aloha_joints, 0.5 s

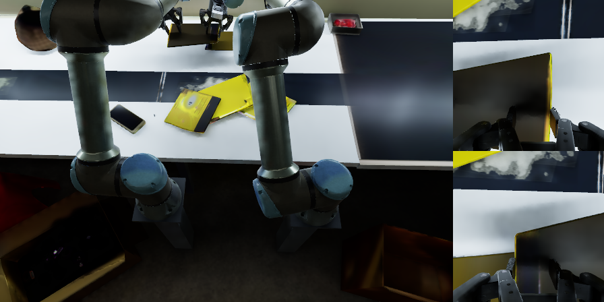R joints 104 -44 60 -110 -79 17, 725 117 107, 1 21 -98, 2 98 21, 49. L joints 86 -53 75 -114 -103 -5, 726 286 112, 0 -22 -97, -3 97 -22, 49. Camera -338 1 970, 49 3 -87, 4 -100 -2
[1.501, -0.932, 1.314, -1.984, -1.806, -0.081, 0.55, 1.820, -0.772, 1.054, -1.922, -1.373, 0.292, 0.56]

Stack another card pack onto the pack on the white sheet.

[1.457, -0.901, 1.274, -1.983, -1.808, -0.112, 0.55, 1.781, -0.772, 1.063, -1.928, -1.363, 0.263, 0.55]
